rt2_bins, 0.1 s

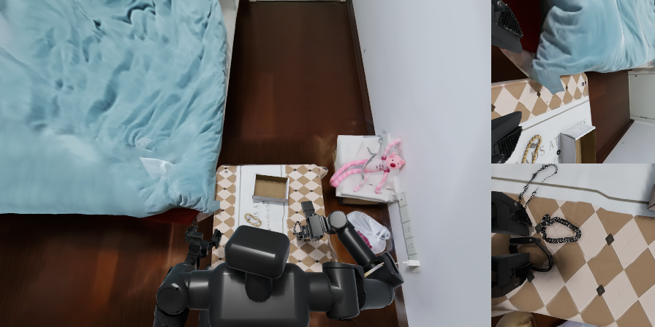R 247 -248 34, 0 1 -100, 17 -99 -1, 26. L 265 225 147, 81 -12 -58, -15 -99 0, 82. Camera 5 27 1445, 41 2 -91, 2 -100 -1

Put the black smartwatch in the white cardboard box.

0 128 128 128 128 128 128 192 128 128 128 128 128 128 0
